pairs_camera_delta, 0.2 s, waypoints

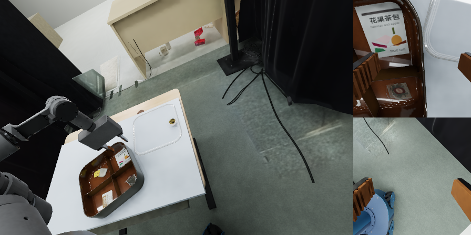R 519 184 -112, 53 13 84, 80 26 -55, 68. L -255 120 742, 42 55 73, 82 -58 -4, 68. Base. Head 38 59. Camera 644, -35 -56 -75

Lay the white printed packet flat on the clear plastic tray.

L: position x=-37 y=+25 z=+13 rotation rx=-1.7 ry=-5.6 rz=-1.6 | base forward=+0 left=+0 turn_left=+0.1 | head pan=-0.1 tilt=+0.0
